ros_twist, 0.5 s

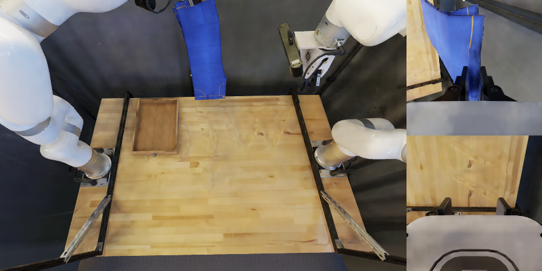R 161 -290 367, 0 0 -100, 100 0 0, 65. L 323 58 560, 47 -25 -85, 88 10 46, 12. Camera -281 56 890, 43 -1 -90, -4 -100 -1

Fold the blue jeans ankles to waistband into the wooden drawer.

right_twist: {linear: {x: 0.000, y: 0.000, z: 0.000}, angular: {x: 0.00, y: 0.00, z: 0.00}}
right_gripper: {position: 0.066}
left_twist: {linear: {x: -0.004, y: 0.276, z: 0.019}, angular: {x: 0.33, y: 0.19, z: 0.05}}
left_gripper: {position: 0.000}
